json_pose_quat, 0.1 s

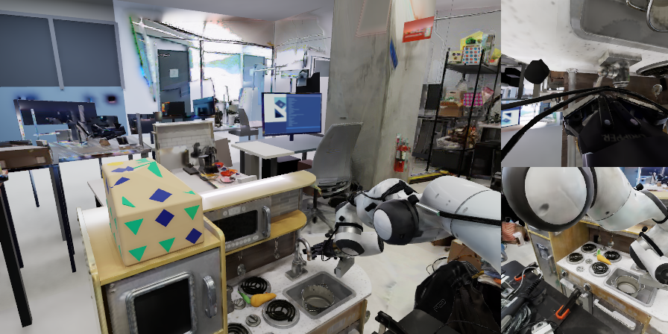R 817 -248 161, 84 25 -48, -28 96 0, 0. Camera -21 553 864, 82 -51 -27, -53 -85 0
{"arm": {"position": [0.817, -0.248, 0.161], "rotation": [0.503, -0.121, 0.853, 0.072], "gripper": 0.000}}

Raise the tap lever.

{"arm": {"position": [0.816, -0.249, 0.159], "rotation": [0.500, -0.120, 0.855, 0.072]}}
